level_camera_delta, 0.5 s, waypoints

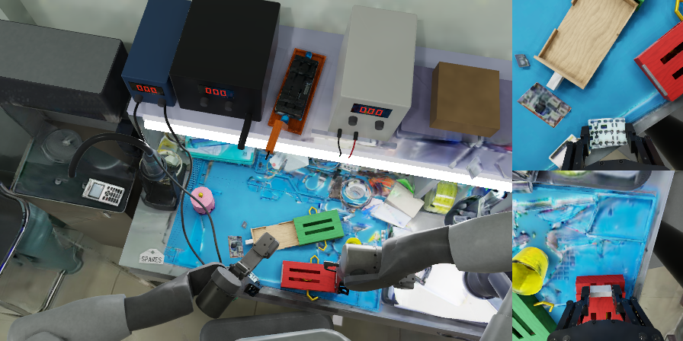R 200 1076 145, -1 100 0, -10 0 -100, 29. L -20 1095 150, 22 95 24, 76 -1 -65, 45. Camera 1163, 0 93 37, 100 0 0

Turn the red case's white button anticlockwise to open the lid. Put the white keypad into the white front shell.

R520474499499500500507 L435459529499496494490
